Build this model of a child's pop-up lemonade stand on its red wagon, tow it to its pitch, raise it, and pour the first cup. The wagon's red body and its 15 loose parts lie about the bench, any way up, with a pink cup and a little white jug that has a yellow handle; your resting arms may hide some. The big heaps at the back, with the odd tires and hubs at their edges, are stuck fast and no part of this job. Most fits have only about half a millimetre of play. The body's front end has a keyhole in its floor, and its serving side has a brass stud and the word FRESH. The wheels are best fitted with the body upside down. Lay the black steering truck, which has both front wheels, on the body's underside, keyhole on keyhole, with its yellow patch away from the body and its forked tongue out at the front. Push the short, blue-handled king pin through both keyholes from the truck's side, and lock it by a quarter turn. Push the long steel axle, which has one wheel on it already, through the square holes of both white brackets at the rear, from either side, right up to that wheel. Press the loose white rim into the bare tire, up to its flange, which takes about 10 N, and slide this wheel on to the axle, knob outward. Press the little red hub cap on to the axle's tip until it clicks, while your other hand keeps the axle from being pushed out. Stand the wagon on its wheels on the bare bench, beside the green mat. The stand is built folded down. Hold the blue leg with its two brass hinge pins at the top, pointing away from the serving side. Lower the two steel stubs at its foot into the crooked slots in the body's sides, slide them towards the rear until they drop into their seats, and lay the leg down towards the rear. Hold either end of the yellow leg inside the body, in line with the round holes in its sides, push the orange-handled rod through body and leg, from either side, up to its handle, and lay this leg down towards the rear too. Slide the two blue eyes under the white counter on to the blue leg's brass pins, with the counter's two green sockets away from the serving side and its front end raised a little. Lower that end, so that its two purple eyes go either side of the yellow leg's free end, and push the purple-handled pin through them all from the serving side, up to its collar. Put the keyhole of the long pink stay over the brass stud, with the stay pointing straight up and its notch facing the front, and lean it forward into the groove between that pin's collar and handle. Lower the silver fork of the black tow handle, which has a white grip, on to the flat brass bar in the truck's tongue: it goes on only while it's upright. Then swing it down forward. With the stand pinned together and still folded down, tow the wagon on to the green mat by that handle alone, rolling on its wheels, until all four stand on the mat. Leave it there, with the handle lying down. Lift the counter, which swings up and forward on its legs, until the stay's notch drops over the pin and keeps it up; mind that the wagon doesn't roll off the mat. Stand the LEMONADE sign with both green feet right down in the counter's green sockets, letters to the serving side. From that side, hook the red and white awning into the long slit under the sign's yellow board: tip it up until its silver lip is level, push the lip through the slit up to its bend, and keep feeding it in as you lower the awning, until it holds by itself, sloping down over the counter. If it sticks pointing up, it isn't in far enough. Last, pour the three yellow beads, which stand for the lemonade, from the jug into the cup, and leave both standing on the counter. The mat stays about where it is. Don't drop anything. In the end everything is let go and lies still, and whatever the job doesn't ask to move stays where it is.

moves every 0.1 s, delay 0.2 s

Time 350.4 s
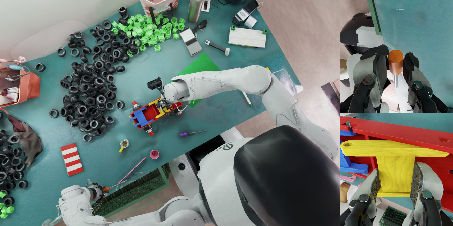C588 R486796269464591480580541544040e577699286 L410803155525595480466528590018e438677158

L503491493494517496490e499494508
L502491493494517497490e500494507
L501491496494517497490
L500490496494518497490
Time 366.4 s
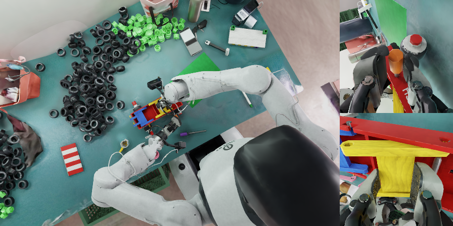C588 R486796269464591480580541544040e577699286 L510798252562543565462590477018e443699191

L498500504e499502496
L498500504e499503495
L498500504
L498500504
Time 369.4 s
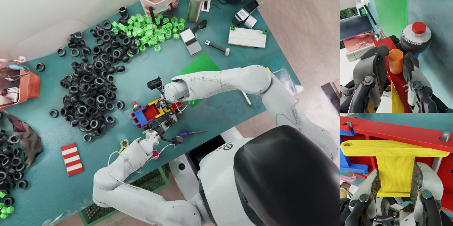C588 R486795270464591480580541544040e577699286 L507798259563543565462590477019e443700191

L501502498
L502501497
L502501497
L501501498
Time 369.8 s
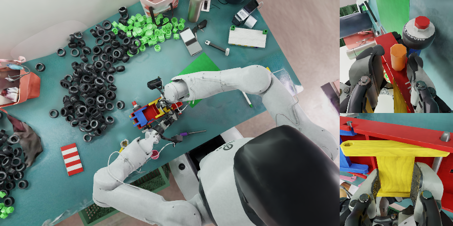C588 R486795270464591480580541544040e577699286 L506798260562543566463590477028e443700191

hold
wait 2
L490494490
L481487481
L481488484
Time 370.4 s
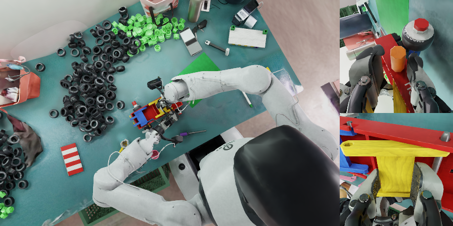C588 R486795270464591480580541544040e577699286 L506798259562543566463590477028e443699190

L475482488493499499522
L466474487487498498522
L464472493486497499514e492467465
L471476496484497500500e496474470
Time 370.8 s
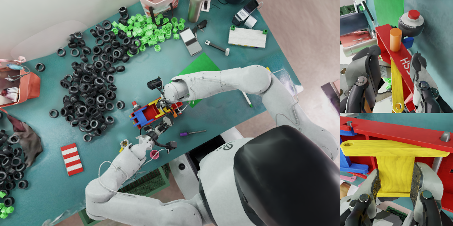C588 R486795270464591480580541544040e577699286 L495791250562549561464587466047e439690180

L474477500484496500500
L476478501485495500500
L476480499485495501500
L477480498485495501500
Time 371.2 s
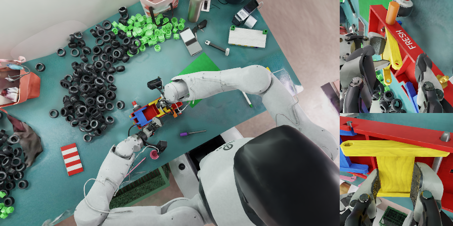C588 R486795270464591480580541544040e577699286 L484783248559564550468575442049e437679170

L477480499485494501500
L477481499484494502500
L476481499484494502500
L475480499485493503500
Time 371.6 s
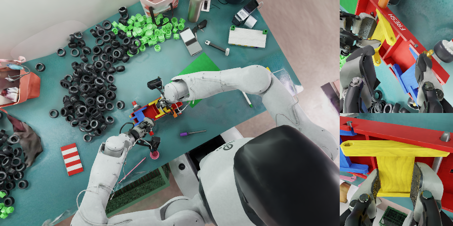C588 R486795270464591480580541544040e577699286 L475777245554576536472557422049e438673166

L475481499486493504500e501492497
L475481499486493504500e501492500
L475481500486492504500
L475481500486492505500
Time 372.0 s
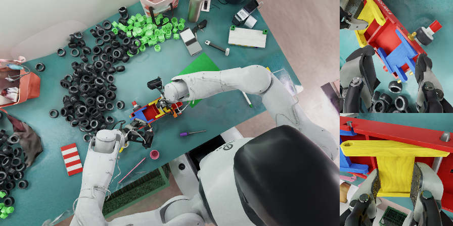C588 R486795270464591480580541544040e577699286 L465770243548585522480535409049e438669166

L475480499486492506500
L473480498486491506500
L468476497486491507500
L463473496486491507500e509472520
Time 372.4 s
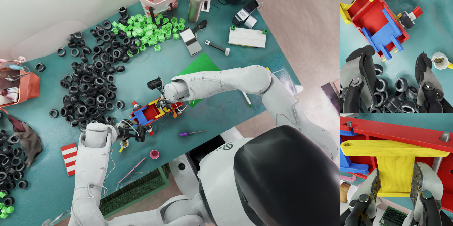C588 R486795270464591480580541544040e577699286 L456764241541591509488515402049e439664169

L476483500493495504500e507478515
L489494501499499503500
hold
hold
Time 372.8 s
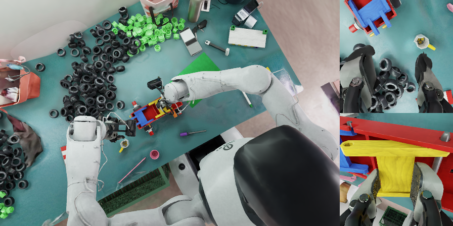C588 R486795270464591480580541544040e577699286 L446756240534594498497499400049e441657174

hold
hold
R499501500502500497490
R499503500504500494490
R499502500503500496490
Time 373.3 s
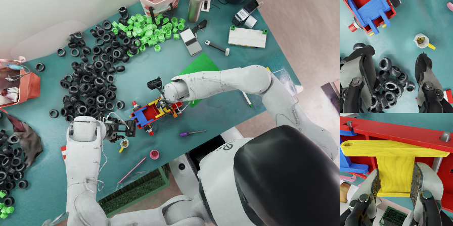C588 R486796270466592481580539545040e577699285 L446756240533594499497500400049e441657174

hold
hold
hold
R500500500500500500514
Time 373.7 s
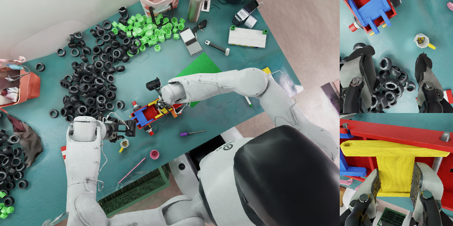C588 R486796269469594483582535545040e574699284 L446756240533594499497500400049e441657174

R500500500500500500509
R500499501500500500507
R498497502
R498498503
R498498503
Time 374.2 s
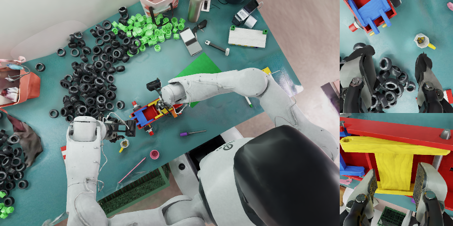C588 R487797269470594482582535545048e574699284 L446756240533594499497500400049e441657174

R498498502
hold
hold
hold
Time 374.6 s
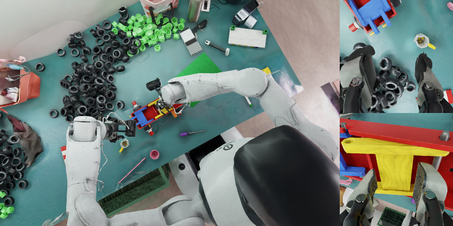C588 R486796269469594483582535545048e576697285 L446756240533594499497500400049e441657174

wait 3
R507483504
R514466509
R521472518502502500494
R527487521503503499494
R531496519502503497500
R531499520502504497500
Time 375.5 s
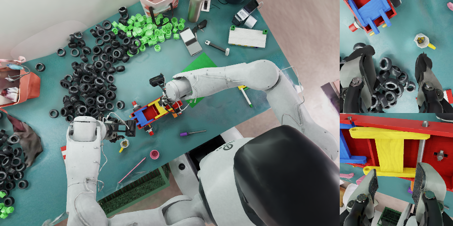C588 R494787275470594485583534545043e583691290 L446756240533594499497500400049e441657174

R532502521503504497500
R533504521503504497500
R520502513501502498500
R520502514501503498500
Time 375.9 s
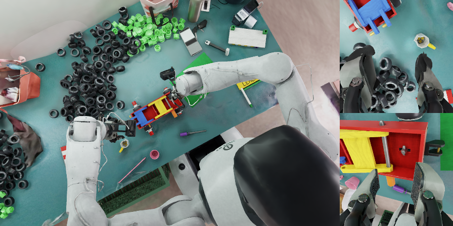C588 R507787283473596490586529541043e592688294 L446756240533594499497500400049e441657174

R526502518503504498500
R533504522503505497500
R521502512502503498500
R521502513502503498500e510489502
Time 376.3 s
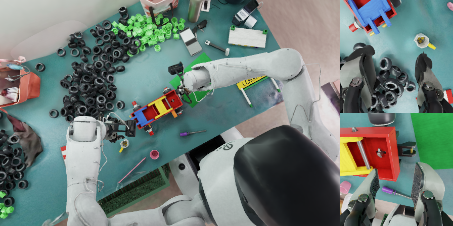C588 R516787289475597494589526538043e599686296 L446756240533594499497500400049e441657174

R527502517503504498500e514487503
R533503524504505497500
R521502513502503498500
R521502513502503498500
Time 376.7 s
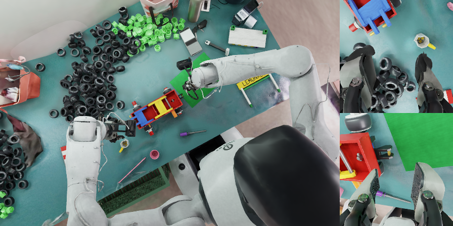C588 R526788296477597499591522534043e605683298 L446756240533594499497500400049e441657174

R527503517503504497500
R533504522504505497500
R520502513502503498500e508490500
R521502513502503498500e508489500
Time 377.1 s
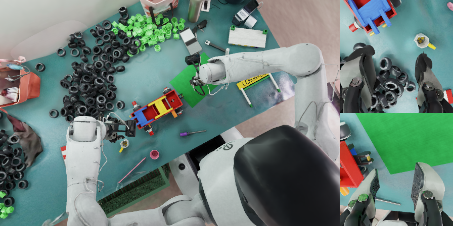C588 R534789301480598503593518531043e611681298 L446756240533594499497500400049e441657174

R526501518503504498500
R533503522503505498500
R521502513502503498500
R521502512503503498500
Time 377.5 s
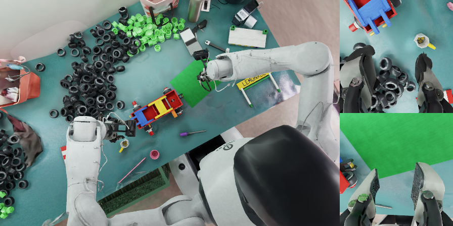C588 R545789309483598508595515526043e617678298 L446756240533594499497500400049e441657174

R526502517503504498500
R533504521503505498500
R521502513502503499500
R521502512502503498500e507493498
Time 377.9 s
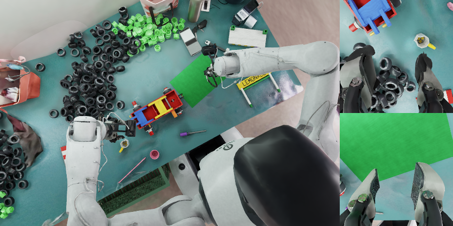C588 R554790316485598513597512522043e622677298 L446756240533594499497500400049e441657174

R526502517503504498500e509492498
R533503521504505498500
R521502513503504499500
R521502512502504498500
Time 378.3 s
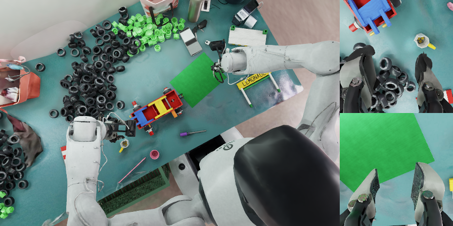C588 R564791322488598518598509518043e627675297 L446756240533594499497500400049e441657174

R527502516503504498500
R533503521504505498500
R521502512502503499500
R521502513502503499500
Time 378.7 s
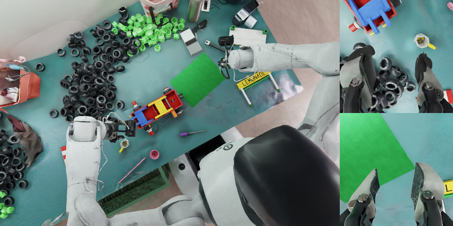C588 R574791328491597523599506513043e633675296 L446756240533594499497500400049e441657174

R527502517503504499500
R533503520504506498500
R520502513503504498500
R521502513502503499500
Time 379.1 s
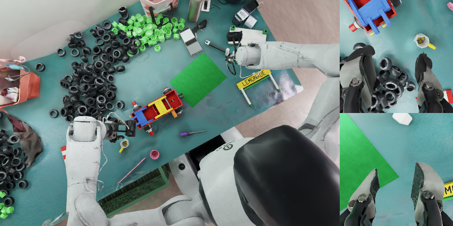C588 R583792335494596527600504508043e637675295 L446756240533594499497500400049e441657174

R527502517503504499500
R534503520504505498500
R521502512503503499500
R521502513502504499500
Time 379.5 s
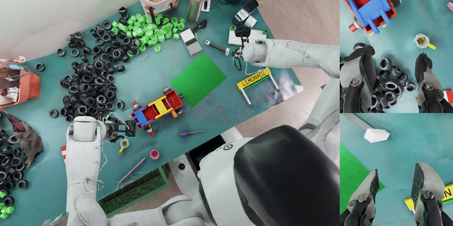C588 R593793341497595531600502503043e641675293 L446756240533594499497500400049e441657174

R527502517503504499500
R534503521504505498500
R522503512502503499500
R521502512503503499500
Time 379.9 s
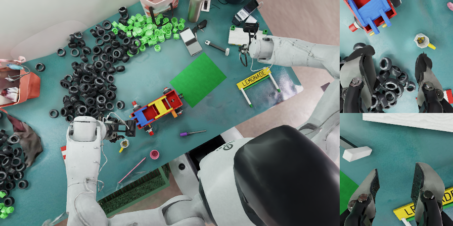C588 R601793347499594535600501499043e644676292 L446756240533594499497500400049e441657174

R527503516503504499500
R533503520504505499500
R522503511502503499500e511508496
R523504510502503499500e511509496
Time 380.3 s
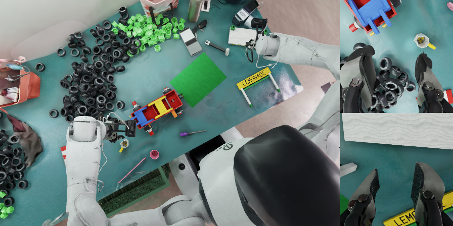C588 R611793355502591540600501494043e648677291 L446756240533594499497500400049e441657174

R526504515503504499500
R531504517503504499500
R522504510501503499500
R520504507501503499500
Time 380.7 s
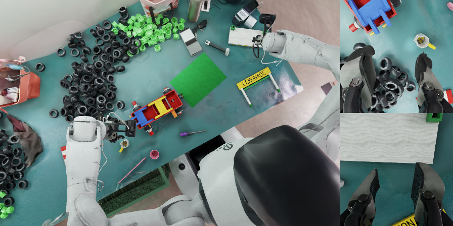C588 R621793362504590544600500490043e651680290 L446756240533594499497500400049e441657174

R517504508
R518504507501502499500
R515504505e505507497
R512504504501502499500e505507497
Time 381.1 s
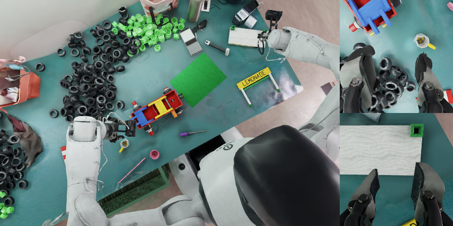C588 R627794365506589546599500487043e652681289 L446756240533594499497500400049e441657174

R510503503
R508503502
R508502502
R509503502501501499500
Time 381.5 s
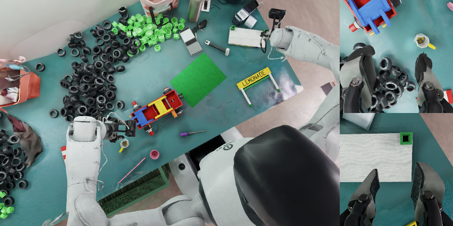C588 R630794367507588547599500486043e653682289 L446756240533594499497500400049e441657174

R509503502
R507503500
R504502499
R503503498
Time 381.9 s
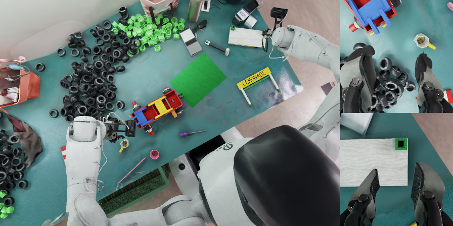C588 R632794369508587548599499485043e653683289 L446756240533594499497500400049e441657174

R503503497
R503503497
R502502498
R502502498
R501501499
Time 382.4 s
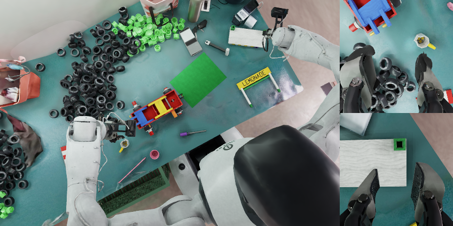C588 R633795369508587548599499485043e653683289 L446756240533594499497500400049e441657174

hold
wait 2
R502512508
R504521514500499500500
R504522514
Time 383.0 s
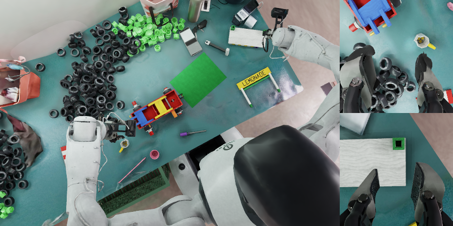C588 R634797370508588548599499485043e651684290 L446756240533594499497500400049e441657174

R503515510
R501512507
R500511507
R500511506
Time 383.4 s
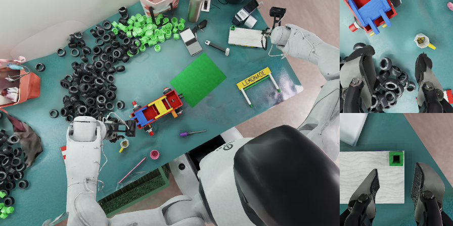C588 R635804374508588548599499486043e645690292 L446756240533594499497500400049e441657174

R500509505
R499507503
R498505503
R498505504
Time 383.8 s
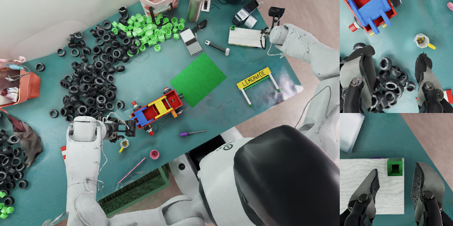C588 R636807376508588548599499486043e642694293 L446756240533594499497500400049e441657174

R499506504
R499506503
R498503502500499501460
R498501501500499501460
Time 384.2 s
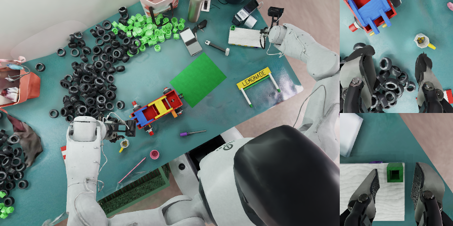C588 R636810377508588548599499486043e640696294 L446756240533594499497500400049e441657174

R499499501500500500472
R499499500500500500480
R499499500500500500480
R499500501500500500480
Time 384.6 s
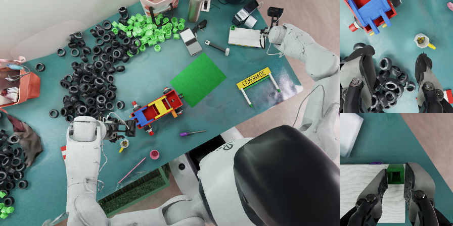C588 R636810377507588548599499486021e640697294 L446756240533594499497500400049e441657174

hold
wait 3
R498485499 L503497515506500501493
R497471499 L506494529512500503493
R497467502 L508494529511500502495
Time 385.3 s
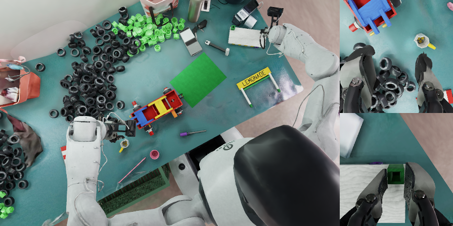C588 R635809377508588547599498487021e641695293 L446756242532595502497503400048e441657174

R492468499500498502490 L508495524510500502500e504491504
R488468494499497502490 L505495524511499502500e504488503
R485465494499498501490 L503494522511499503500
R490477498e513490493 L502496513507499502500
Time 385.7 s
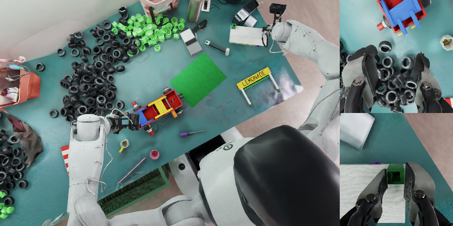C588 R633796375506588546599499489021e647686292 L449753254530594519498521402043e442656173

R489477498500498502490e514492492 L503495512507498501500
R488473493499498502490 L502494519510497502500e501496497
R483466493499497502490 L503493521511497502500e501496498
R489477498 L502496511506498502500
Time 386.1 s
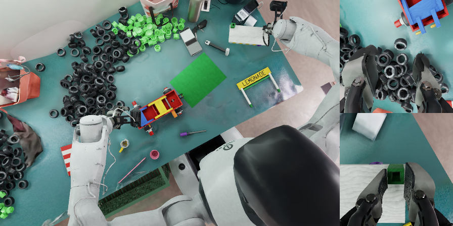C588 R628786372504590544600500491021e652681289 L449751262526591533501534406043e442656172

R490478497500498501490 L502496511506497501500
R489473492499497501490 L502493517509495501500
R484466493499497502490 L503492519510495501500
R491478498 L503496511506497500500
